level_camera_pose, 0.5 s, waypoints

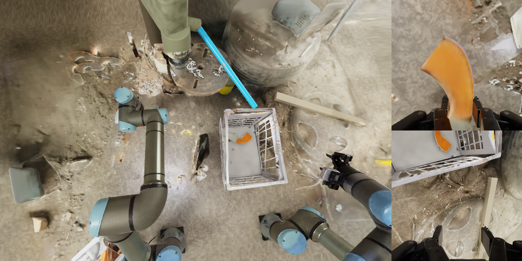R 581 669 12, 26 88 40, 16 -45 88, 58. L -271 1016 315, 3 100 3, -74 0 67, 34. Camera 1113, 5 98 21, 100 -6 0
R645667253526588540516455588058 L432754329503600503426500567034

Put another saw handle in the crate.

L489719321518598511421508561000
